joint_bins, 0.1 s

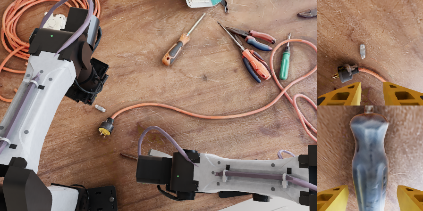R joints 77 81 38 -51 1 12, 41 -51 23, -1 -6 -100, 91 -42 2, 51. L joints -18 92 72 -71 0 -72, 264 147 119, -1 1 -100, 82 -57 -1, 22. Camera 47 15 814, 22 -3 -97, -13 -99 0

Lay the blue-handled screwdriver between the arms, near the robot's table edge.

129 125 142 110 128 129 141 128 128 128 128 128 128 63
